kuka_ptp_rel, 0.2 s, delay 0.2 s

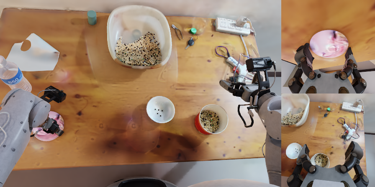R joints -89 -79 92 -126 -77 -2 65, 452 -242 204, 78 11 -61, 14 -99 -1, 121. L joints 73 -38 -61 -85 42 -15 -70, 330 421 4, 1 2 -100, -48 -88 -2, 105. Camera 148 202 855, 35 -15 -93, -3 -99 14

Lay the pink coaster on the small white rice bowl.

L: PTP_REL {A1 0.47, A2 1.63, A3 -0.84, A4 -2.45, A5 -1.71, A6 0.68, A7 -1.53}
L: GRIP(97.9)
